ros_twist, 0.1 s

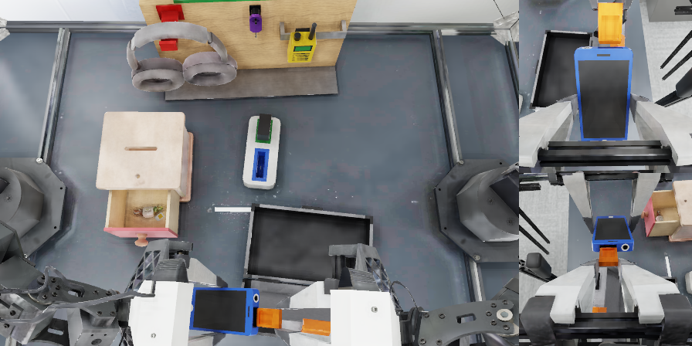R -187 -41 333, 3 77 -63, 100 -4 0, 19. L -178 42 276, -3 -74 -67, -100 3 0, 52. Camera -163 -9 792, 30 -1 -96, 0 -100 1

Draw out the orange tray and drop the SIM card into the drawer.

right_twist: {linear: {x: -0.003, y: 0.005, z: -0.014}, angular: {x: -0.01, y: 0.05, z: 0.07}}
right_gripper: {position: 0.004}
left_twist: {linear: {x: 0.000, y: 0.000, z: 0.000}, angular: {x: 0.00, y: 0.00, z: 0.00}}
left_gripper: {position: 0.036}
